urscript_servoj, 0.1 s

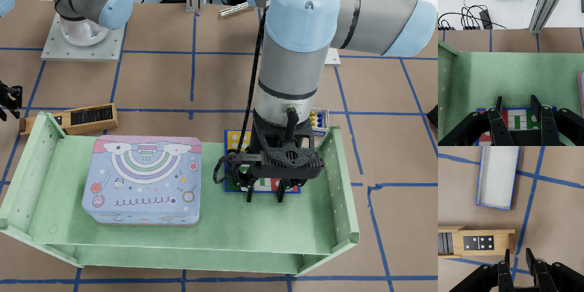R joints 57 -93 131 -129 -90 -46, 398 -470 89, 0 1 -100, 21 -98 0, 30. L joints -99 -110 -80 -61 92 -9, 693 141 289, 33 -1 -94, -1 -100 0, 51. Camera 889 38 807, -49 5 -87, 1 100 5
servoj([0.9966, -1.6148, 2.2919, -2.2520, -1.5742, -0.7951]) # right
rq_move(169) # right
servoj([-1.7327, -1.9235, -1.3956, -1.0564, 1.6125, -0.1485]) # left
rq_move(107) # left

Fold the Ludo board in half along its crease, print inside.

servoj([-1.7323, -1.9189, -1.3986, -1.0544, 1.6125, -0.1470]) # left
rq_move(109) # left
